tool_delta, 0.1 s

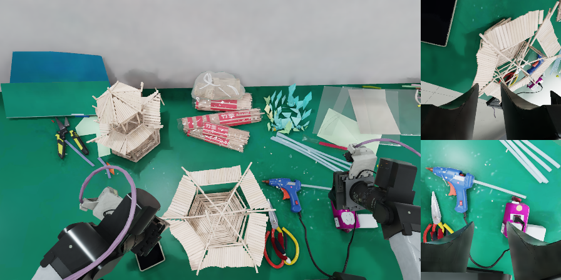R 370 738 198, -10 81 57, 99 1 16, 50. L -112 672 91, 14 92 38, 57 -38 73, 34. Camera 889, 1 90 44, 100 -1 0

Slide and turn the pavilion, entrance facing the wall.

R500500500500500500501 L501495502500500499501
